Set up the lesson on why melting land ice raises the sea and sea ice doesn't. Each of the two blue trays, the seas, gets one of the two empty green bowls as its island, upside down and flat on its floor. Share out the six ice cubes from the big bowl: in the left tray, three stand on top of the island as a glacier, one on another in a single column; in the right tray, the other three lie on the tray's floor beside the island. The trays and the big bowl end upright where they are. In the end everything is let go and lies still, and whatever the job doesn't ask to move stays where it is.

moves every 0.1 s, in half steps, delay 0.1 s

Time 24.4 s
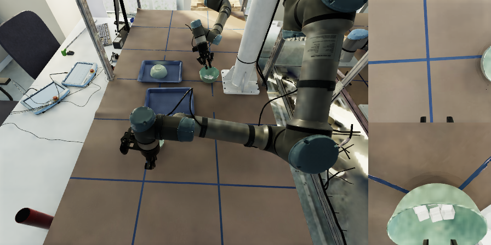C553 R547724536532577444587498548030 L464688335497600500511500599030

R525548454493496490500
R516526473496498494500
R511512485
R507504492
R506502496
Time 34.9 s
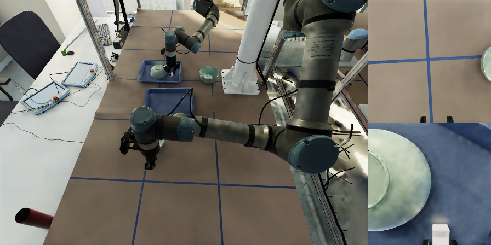C553 R478743544500600500590500545030 L464688335497600500511500599030

R498454506
R498450506
R498450506
R496448506
R496448506
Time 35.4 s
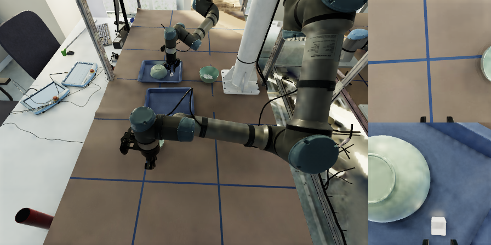C553 R478737544500600500590500544030 L464688335497600500511500599030

R496460506
R496472506
R496482504
R496490504
R498494504
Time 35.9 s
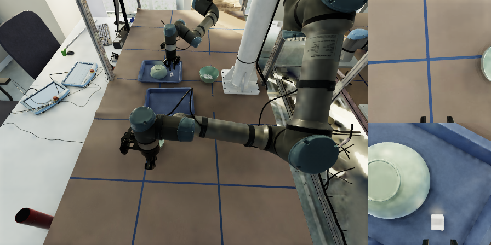C553 R478731544500600500590500544030 L464688335497600500511500599030

hold
hold
hold
R500504500
R500504500
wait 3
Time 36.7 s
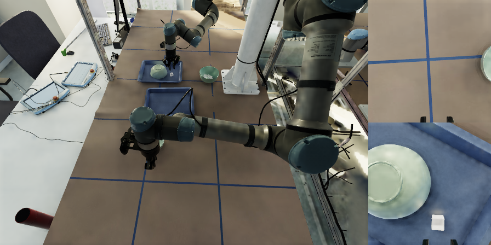C553 R478730545500600500590500545030 L464688335497600500511500599030

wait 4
R512502497
R540506492496494502500
R583512483492490506500
R635514478485484511500
R685508473477478515500
